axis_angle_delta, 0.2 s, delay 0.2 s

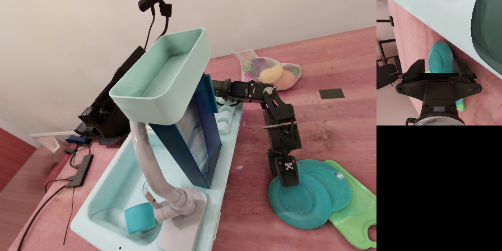R 502 -175 40, 12 -77 -63, -6 62 -78, 53. Camera 440 -325 378, -32 62 -72, 94 15 -29

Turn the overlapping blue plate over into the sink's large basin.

position: -0.1 -0.3 -0.3; rotation: 0.93 0.35 -0.14 1.0
